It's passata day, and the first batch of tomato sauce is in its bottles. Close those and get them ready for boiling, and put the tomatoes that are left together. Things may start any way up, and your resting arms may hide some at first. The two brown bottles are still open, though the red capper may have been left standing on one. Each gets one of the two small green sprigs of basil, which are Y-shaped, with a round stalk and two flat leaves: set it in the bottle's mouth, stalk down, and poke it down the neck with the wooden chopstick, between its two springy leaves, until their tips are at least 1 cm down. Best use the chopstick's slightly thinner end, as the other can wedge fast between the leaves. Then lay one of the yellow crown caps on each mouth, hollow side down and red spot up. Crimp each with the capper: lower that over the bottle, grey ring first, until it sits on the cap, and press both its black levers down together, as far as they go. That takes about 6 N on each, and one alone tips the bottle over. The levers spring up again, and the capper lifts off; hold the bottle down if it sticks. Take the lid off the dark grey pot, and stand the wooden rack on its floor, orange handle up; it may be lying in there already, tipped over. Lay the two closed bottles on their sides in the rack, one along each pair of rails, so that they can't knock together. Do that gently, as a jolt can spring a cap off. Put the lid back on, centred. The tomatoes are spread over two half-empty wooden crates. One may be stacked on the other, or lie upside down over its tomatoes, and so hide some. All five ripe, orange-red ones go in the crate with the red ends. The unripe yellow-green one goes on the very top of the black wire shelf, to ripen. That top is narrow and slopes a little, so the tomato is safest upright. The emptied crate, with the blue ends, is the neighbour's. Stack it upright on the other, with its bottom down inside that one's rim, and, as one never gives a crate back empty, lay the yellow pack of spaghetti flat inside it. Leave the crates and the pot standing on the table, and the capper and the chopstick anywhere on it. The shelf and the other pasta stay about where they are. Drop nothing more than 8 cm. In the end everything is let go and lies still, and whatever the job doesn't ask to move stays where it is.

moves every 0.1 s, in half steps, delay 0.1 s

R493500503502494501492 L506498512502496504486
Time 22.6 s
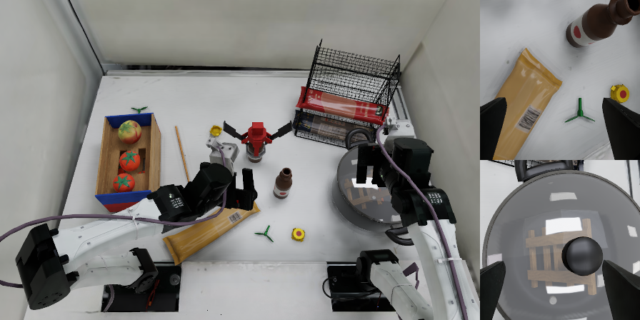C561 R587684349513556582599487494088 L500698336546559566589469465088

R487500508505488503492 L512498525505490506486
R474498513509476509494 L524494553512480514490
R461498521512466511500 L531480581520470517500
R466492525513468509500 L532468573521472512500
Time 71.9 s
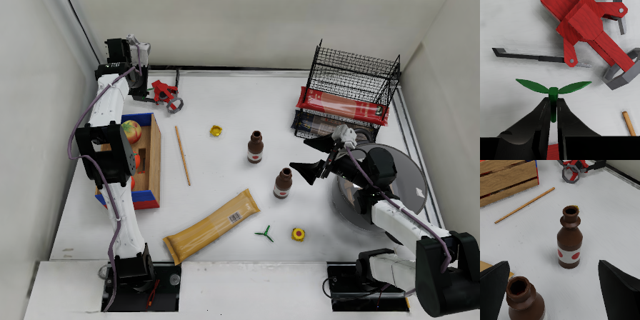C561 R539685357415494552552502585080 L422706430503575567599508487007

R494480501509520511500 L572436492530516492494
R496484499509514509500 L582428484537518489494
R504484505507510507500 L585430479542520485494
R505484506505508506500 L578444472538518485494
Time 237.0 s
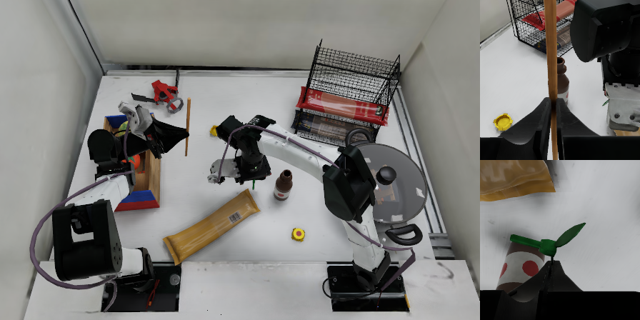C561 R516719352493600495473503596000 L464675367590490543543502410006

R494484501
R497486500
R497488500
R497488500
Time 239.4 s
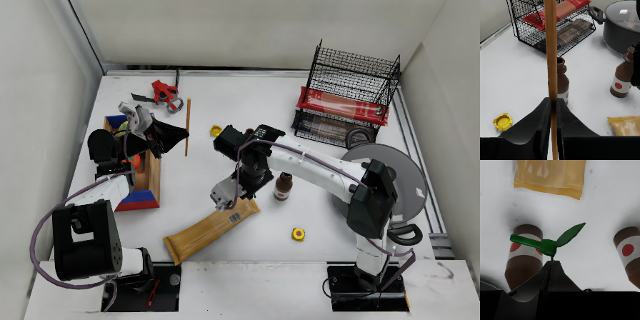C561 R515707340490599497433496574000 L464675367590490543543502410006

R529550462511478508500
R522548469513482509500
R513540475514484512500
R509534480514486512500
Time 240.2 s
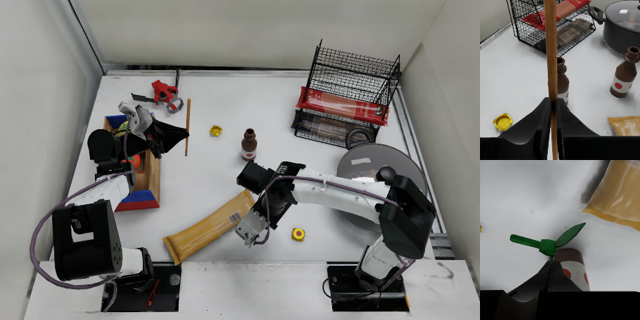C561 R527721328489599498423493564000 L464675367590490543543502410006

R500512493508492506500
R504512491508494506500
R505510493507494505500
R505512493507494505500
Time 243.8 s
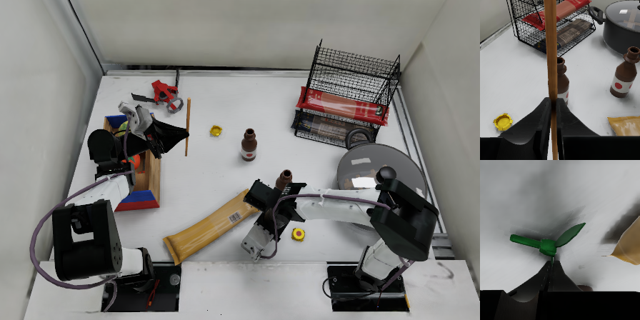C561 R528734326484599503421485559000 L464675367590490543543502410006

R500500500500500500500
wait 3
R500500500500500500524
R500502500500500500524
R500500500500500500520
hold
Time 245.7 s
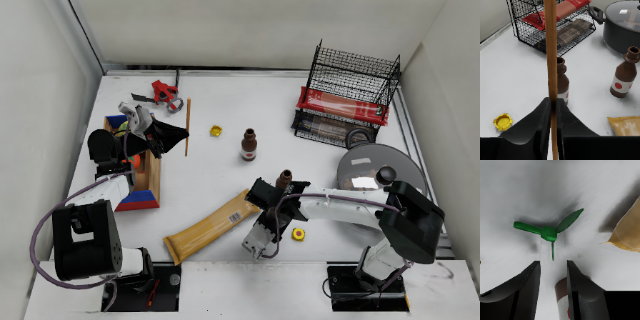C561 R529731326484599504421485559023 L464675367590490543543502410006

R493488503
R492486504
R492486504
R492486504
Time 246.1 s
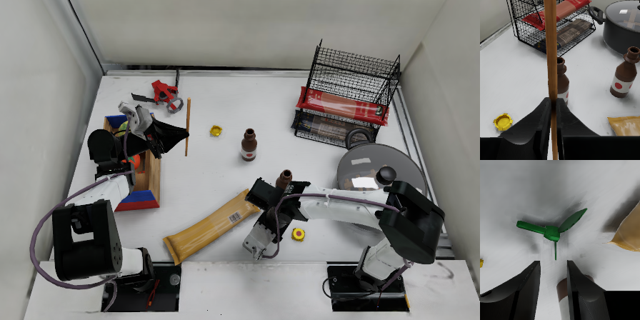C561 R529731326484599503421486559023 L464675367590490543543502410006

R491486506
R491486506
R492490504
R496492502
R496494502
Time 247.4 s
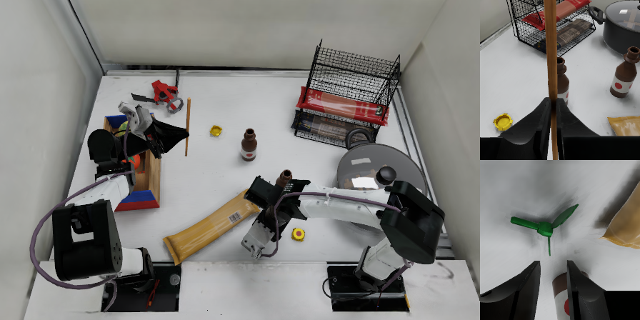C561 R528730326484599504421485559023 L464675367590490543543502410006

hold
R498496499498506499506
R500494497497514500506
R498486496496528502505
R502484494494542501500
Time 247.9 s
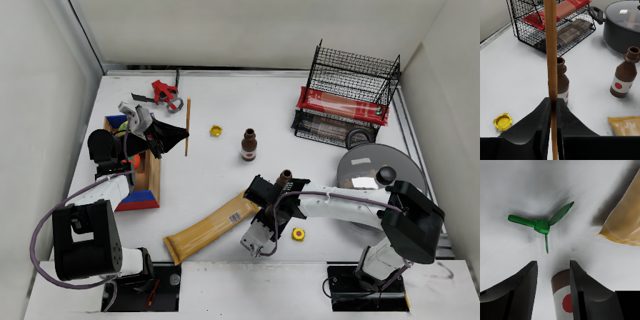C561 R527728326483599504422484561029 L464675367590490543543502410006

R501478491493552503500
R503478492493558503500
R507480490492560501500
R510482490493562500500
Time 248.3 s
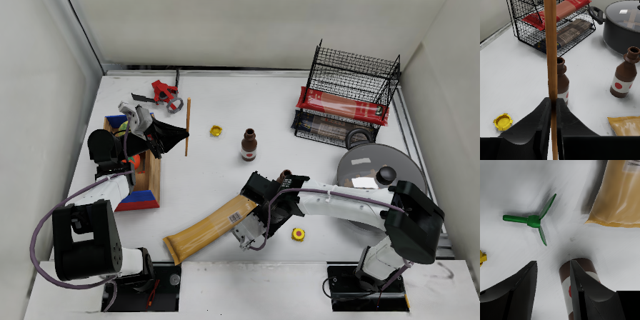C561 R526724326482598506437484576029 L464675367590490543543502410006

R508490489492562501500
R508496489492564501500
R510504490492564501500
R507508493493566503500
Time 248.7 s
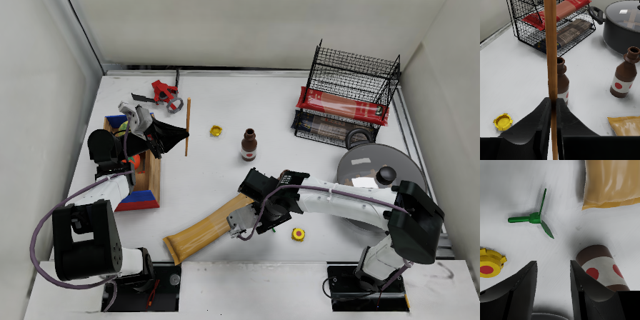C561 R525721324481598507461486591029 L464675367590490543543502410006

R506512495492566504500
R503514495494566505500
R502514497494566505500
R498512499494566505500
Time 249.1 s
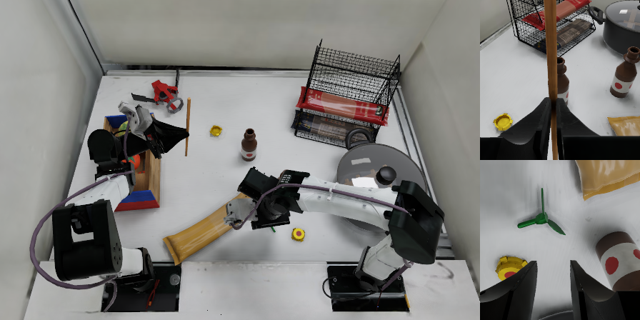C561 R524721322481598510487488598029 L464675367590490543543502410006

R497512500494566505500
R496512502495566507500
R497512500495566507500
R498514503495568507500
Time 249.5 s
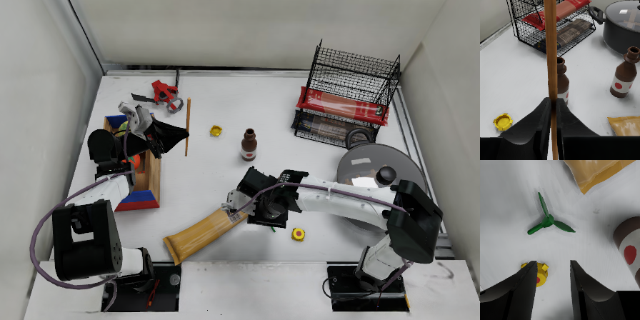C561 R523721321481597512515491598029 L464675367590490543543502410006

R498514503495568507500
R498514506495568507500
R497512508497568508500
R497514508498568506500
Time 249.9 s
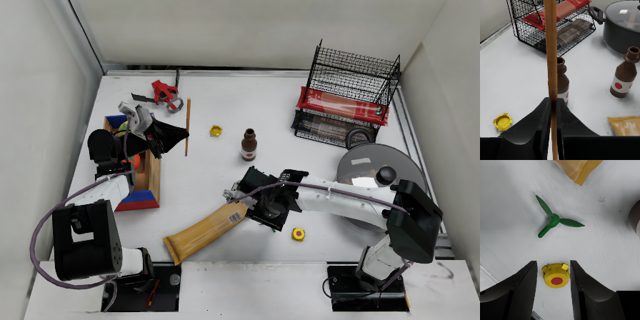C561 R522721320482597514542494591029 L464675367590490543543502410006

R497514508498568506500
R497514508497570508500
R499514509495568507500
R501514508497568505500
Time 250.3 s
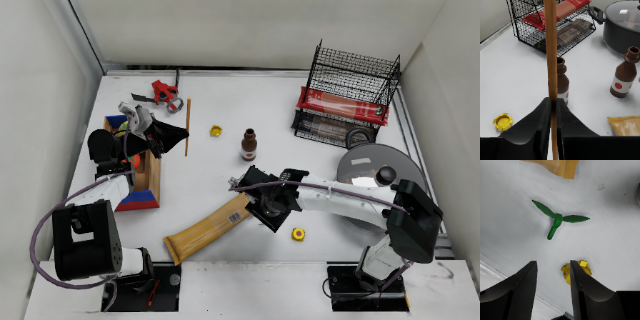C561 R520721320483597517566498576029 L464675367590490543543502410006

R501514508498558503500
R504514508499548502500
R506514509500534500500
R508514510501524498500
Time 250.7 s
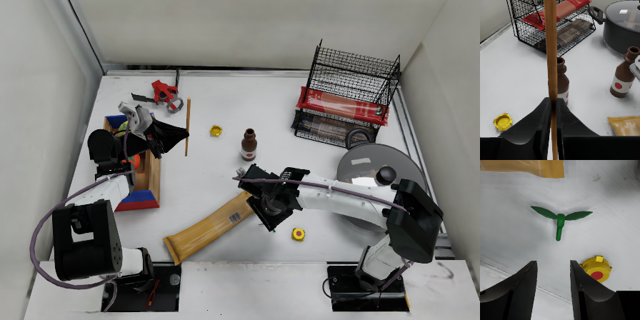C561 R519721321484597519581502558029 L464675367590490543543502410006

R509514511501516498500
R509516511502512497500
R509516511502510497500
R509514511502510497500
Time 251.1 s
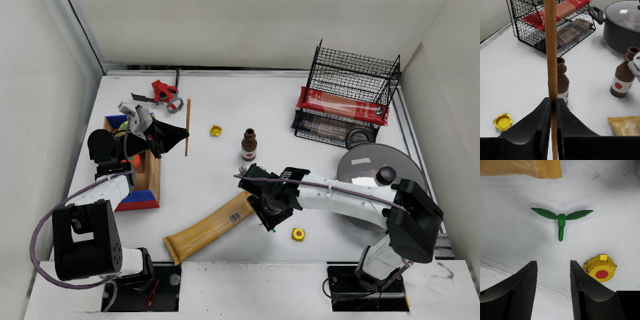C561 R519721321485597519584503554029 L464675367590490543543502410006

R509514511502508497500
R509514511502508497500
R509514511502508497500
R509516511502508497500
R509514511502508497500
R509514511502508497500
R509514511502508497500
R509514511502508497500
R509514511502508497500
R510514510502506497500
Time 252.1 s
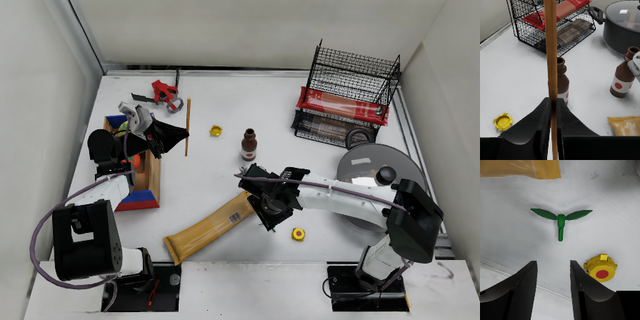C561 R519721322485597520585502553029 L464675367590490543543502410006

R507514507
R506514502
R502512501
R503512500
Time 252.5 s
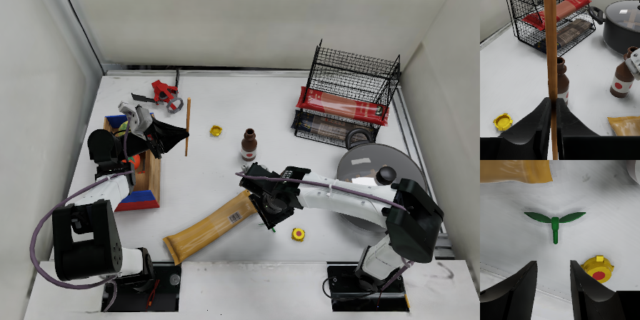C561 R520721323486597521586501551029 L464675367590490543543502410006

R503510500
R503510500
R503510500
R503510500
R503510500
R503510500
R500506500
hold
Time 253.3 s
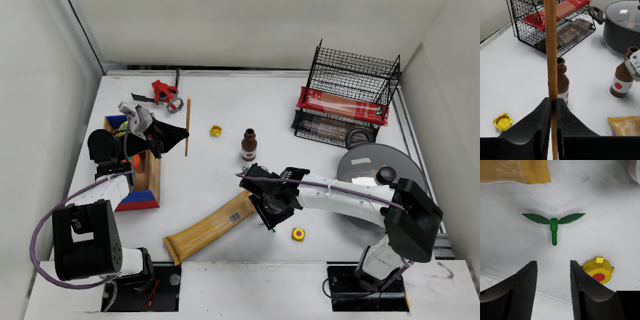C561 R520722323487597521586501551029 L464675367590490543543502410006

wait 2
R499506502
R499512502
R499518502
R500520503
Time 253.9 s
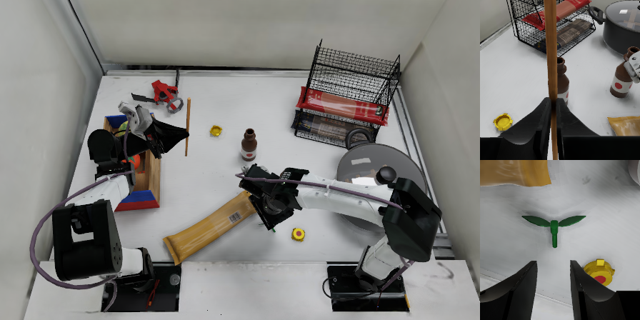C561 R520723323487597521586501551029 L464675367590490543543502410006

R499516502
R498514503
R498514503
R498518503
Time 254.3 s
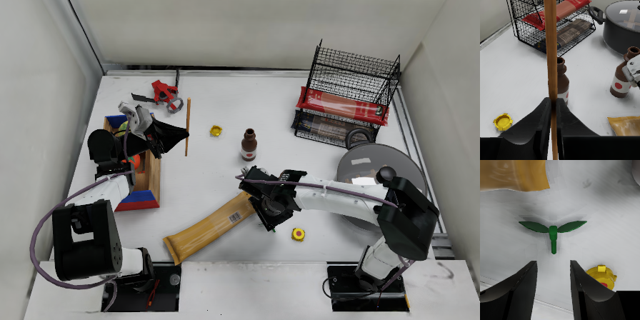C561 R520726323487597521586501551029 L464675367590490543543502410006

R498520503
R498520503
R498518503
R498518503
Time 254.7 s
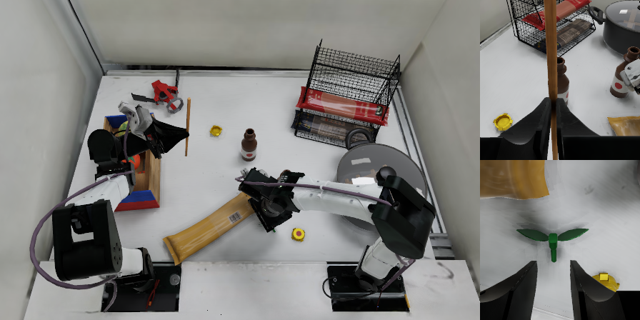C561 R520729323487597521586501551029 L464675367590490543543502410006

R498518503
R498520503
R498520503
R498514503
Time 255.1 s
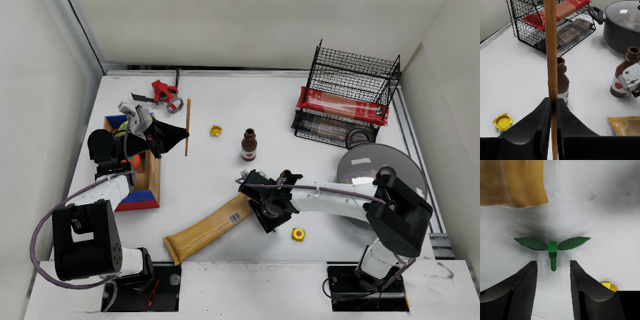C561 R520732323487597521586501551029 L464675367590490543543502410006

R498512503
R498512503
R499512502
R500500500
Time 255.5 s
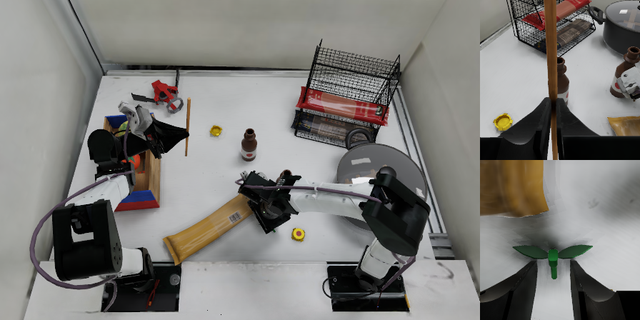C561 R519734324487597521586501551029 L464675367590490543543502410006

hold
R500498500
R500496500
R500494497
R500492497
R500490497
R500490497
R500490497500500500471
R500490497500500500471
R500492497500500500482
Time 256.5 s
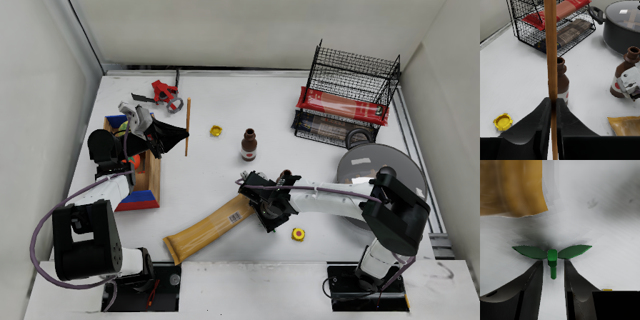C561 R520734324487597521586500550013 L464675367590490543543502410006

R498492496500500500494
R498492496500500500494
R498492496500498500494
R498478496
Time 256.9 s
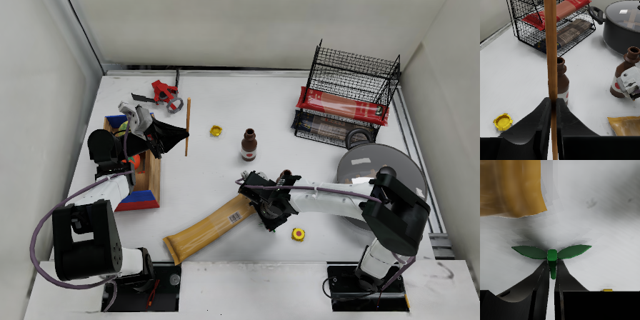C561 R520734324487597521587500550007 L464675367590490543543502410006

R498464496
R498436496
R494408498
R492402501
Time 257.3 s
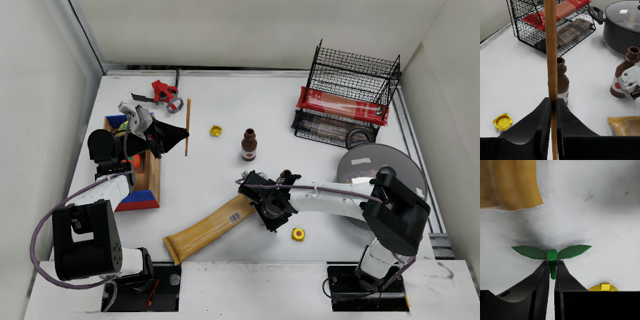C561 R520732323489597520587499550007 L464675367590490543543502410006

R496408499
R505438493
R507460490
R506472492
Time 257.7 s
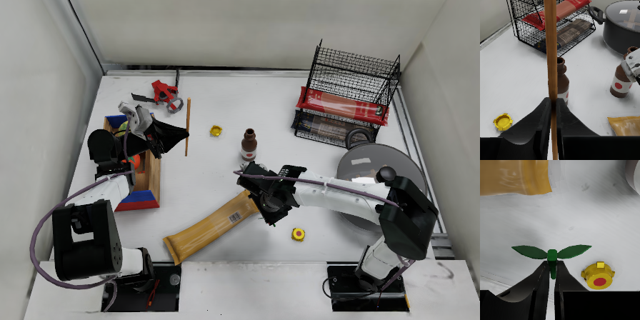C561 R519722324488597521587500550007 L464675367590490543543502410006

R501472496
R497472498
R494472498
R494472498
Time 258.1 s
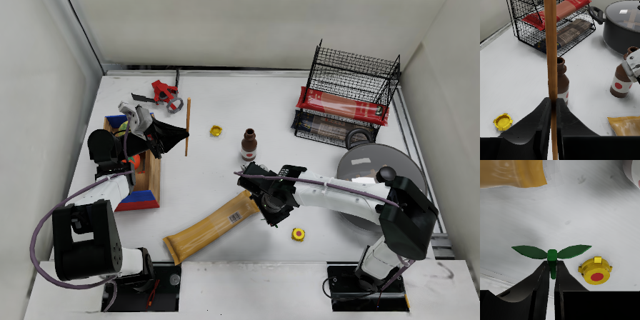C561 R520722323489597520587499550007 L464675367590490543543502410006

R493474500503498507494
R494476501
R494478501
R494480498
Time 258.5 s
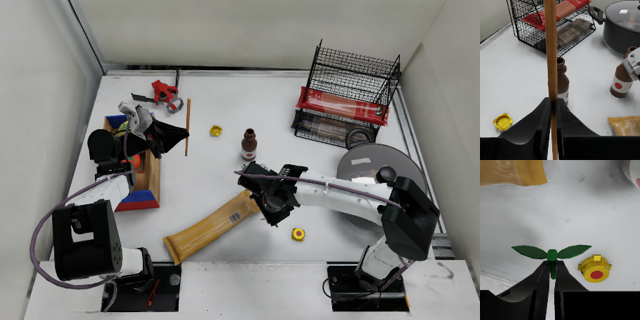C561 R520721323489597521587499550007 L464675367590490543543502410006

R494480498
R494480498
R494480498
R494480498
R494480498
R496482499
R494488501
R497496500
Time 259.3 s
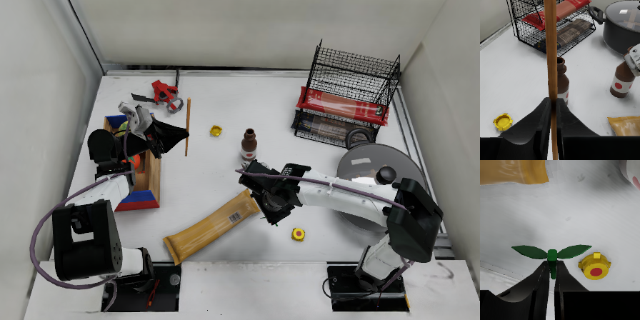C561 R520719324487597522587501550007 L464675367590490543543502410006

hold
hold
R496496502504498501494 L510506510498502503495
R494492508510498502494 L522512518498502506495
R490486518520498507494 L540524538496504509495
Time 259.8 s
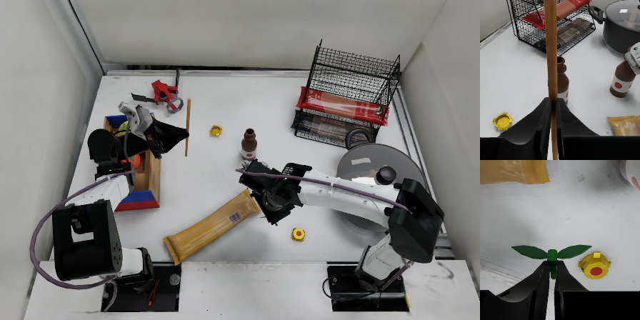C561 R520719324487597522587501550007 L464676368590490543543502410006

R488478528530498509494 L555530553498504513495
R484478530534498511494 L555536561495502514495
R484482533535498510494 L554544562494498515495
R490490535536500508494 L553544564496498517495
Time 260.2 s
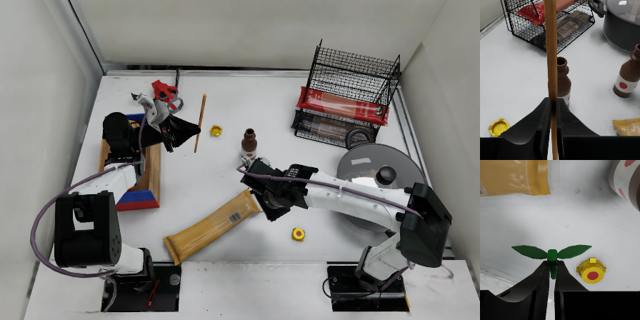C561 R518714326482593531586500550007 L471679373592495540540501408006

R492496536537500506494 L557542565497498518495
R489490541543500508494 L552538558499500516495
R484480547548498512494 L545532551500500514495
R481474552554498513494 L528518534502500511495
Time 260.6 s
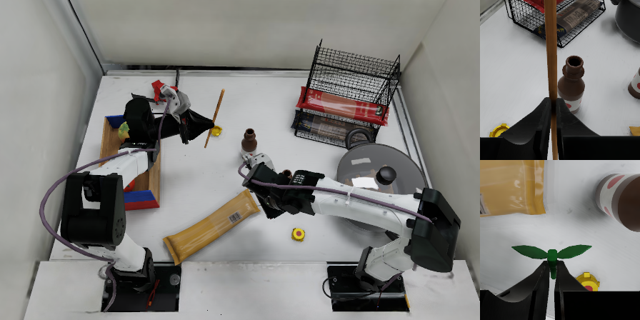C561 R517711330478586547587495550007 L480686383591504540540500408006

R480468557557500516494 L516504519504500508495
R479466558559500517494 L508494506507502505495
R476464559559500517494 L508490503508502503495
R475462560561502518494 L509486501507504500495
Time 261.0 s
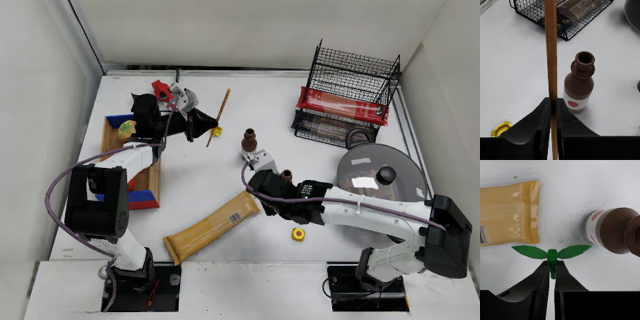C561 R515707336472571565587490549007 L482690386591509541542499409006

R475458560561504518494 L509484501507504500495
R475454560558512521494 L509482501507504500495
R474448562556518522494 L509482501507506500495
R475442563552526527494 L509482501507506500495
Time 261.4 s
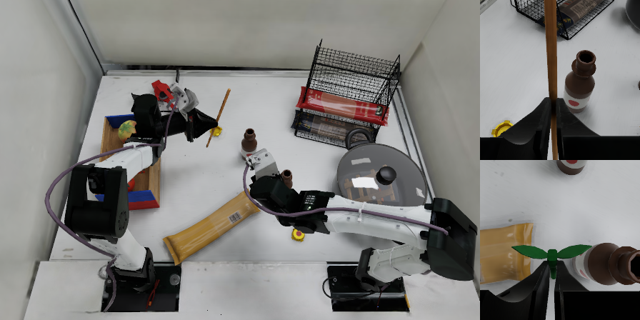C561 R513703343469551580588484545007 L482690386590509542542499409006

R476446562549530527494 L509482501510506500495
R480458559546532525494 L510484500508506499495
R485464556546534522494 L510484500508506499495
R489464554543534523494 L510484500508506499495
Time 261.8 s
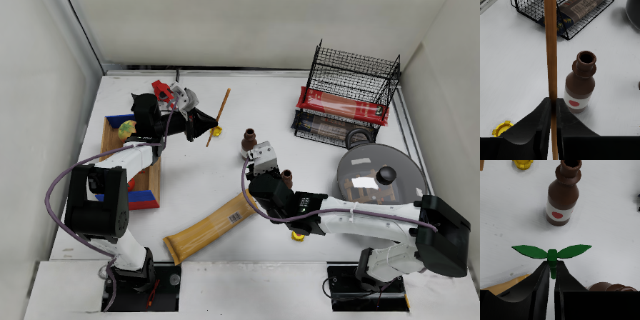C561 R509695352474529592594488530007 L482690387590509542542499409006

R493464549540532523494 L510484500508506499495
R499470540532526520494 L510484500508506499495
R500474534529524518494 L510484500508506499495
R502478528524520514494 L510484500508506499495
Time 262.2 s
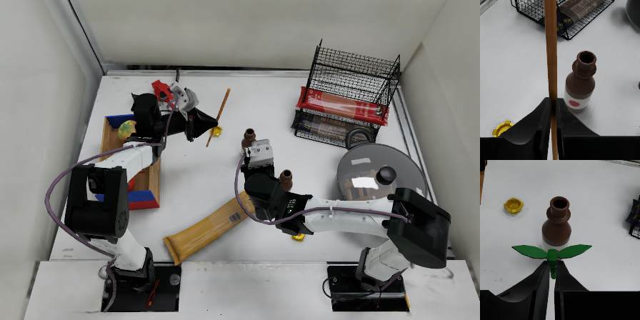C561 R506690358484511598598492517007 L482690387590509542542500409006

R501484523521518512494 L508488499507504500495
R501486520519516511494 L504490498504504501495
R502486518516514511494 L502494497
R499486519516514511494 L501494498
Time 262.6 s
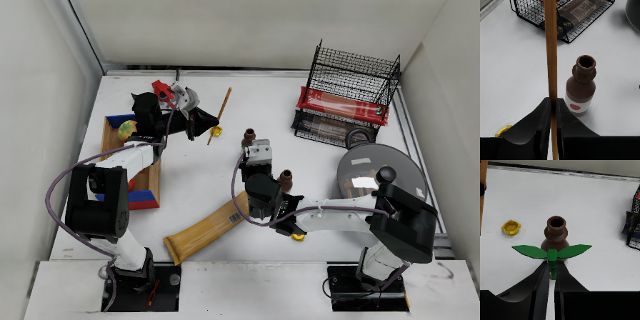C561 R505688361491501600599496509007 L483688387591508541541502409006

R499484519515512510494 L502496497
R499486519513512509494 L502498497
R500488514510508507494 L502498497
R502492511508506506494 L502498497
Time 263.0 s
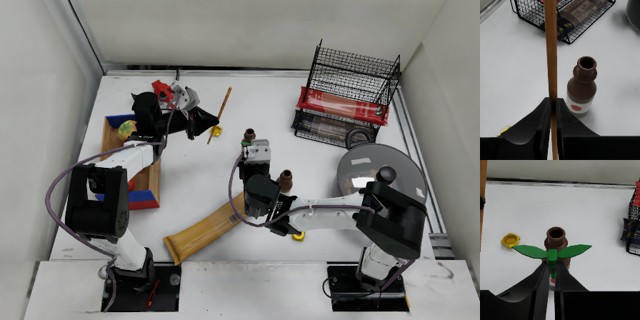C561 R505686363495495600600499505007 L483688387591508541541502409006

R503498510505504503494 L502498497
R503502510 L502498497
R501506508 L501498496
R501508508 L501500496
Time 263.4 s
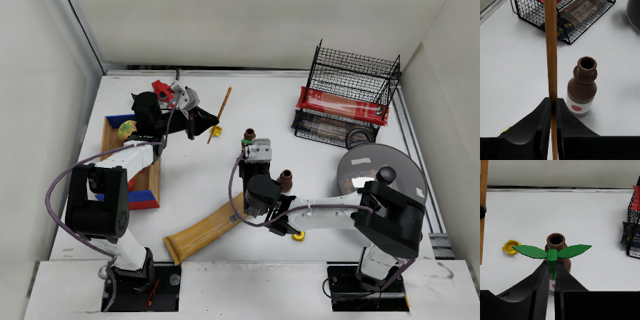C561 R505684364497493600600501504007 L483688387591507541541503409006

R501508508 L502500494
R500508507 L502500494
R501508508 L501500496
R500508507 L501502496
R500508507 L501500496
R500508507 L501500496
R500508507 L501500496
R500508507 L501500496
R500508507 L501500496
R501504506 L501500496
hold
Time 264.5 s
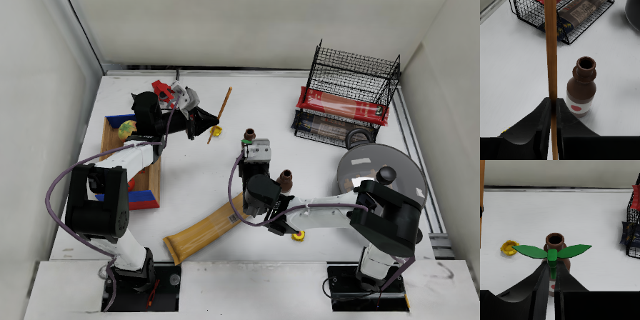C561 R505685364497493600600500503007 L483688387591508540540503409006

hold
hold
hold
hold
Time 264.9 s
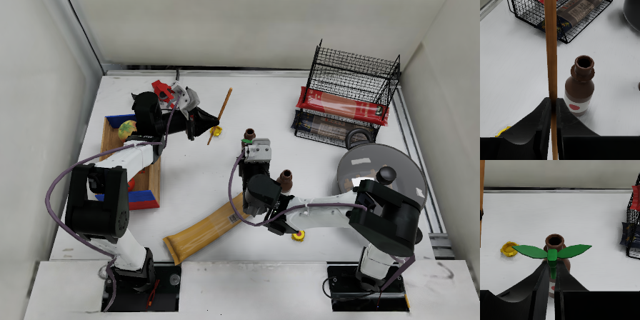C561 R505685365498492600600501502007 L483688387591508540540502408006

hold
R499502512
R498502523
R498504548
R494504561
R489506551
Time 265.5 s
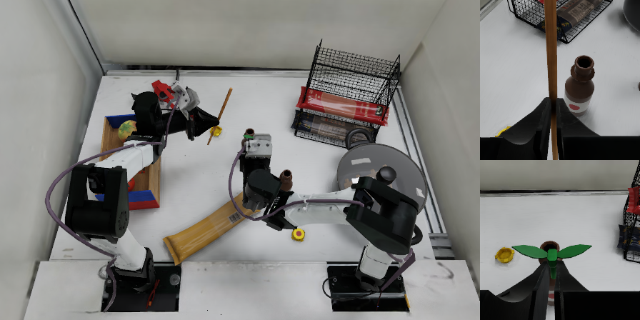C561 R506685369501492600600501499007 L483688387591508540540502408006

R486508544498492499494
R482512536498490499494
R484510537498490499494
R485512536497492500494
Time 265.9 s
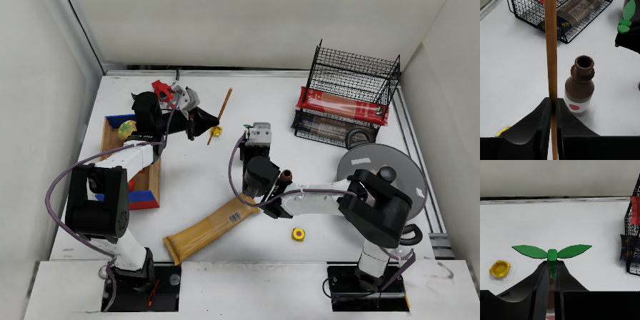C561 R506685377501491600600501499007 L483688387591508540540502408006

R485510521497492500494
R484512516499492502494
R485514511497492500494
R487516515499494502494
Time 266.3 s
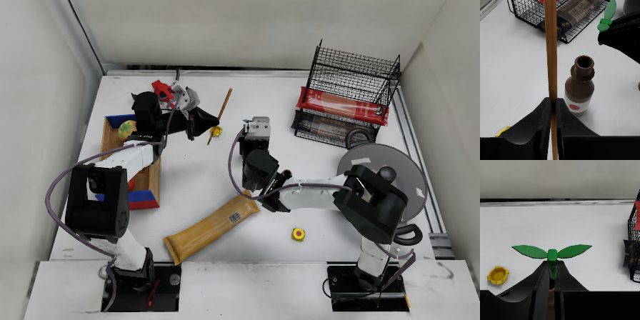C561 R506686381500491600600500500007 L483688387591508540540502408006

R490512518498494503494
R488508514499494504494
R490508508499494504494
R489510502499494504494
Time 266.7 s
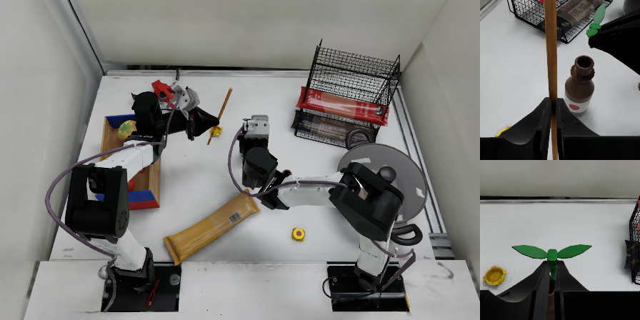C561 R506688384500492600600499500007 L483688387591508540540502408006

R488508499499494504494
R488506499501496506494
R491502499501496506494
R491502499501496506494
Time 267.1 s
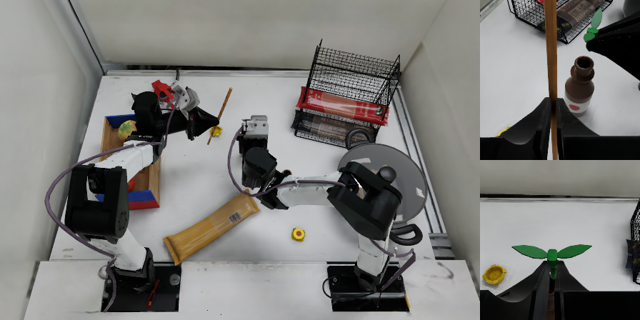C561 R506689384500492600600499500007 L483688387591508540540502408006

R491498499501496506494
R491498499501496506494
R491498499501496506494
R491498499501496506494
R491498499501496506494
R491498499501496506494
R494500498499496504494
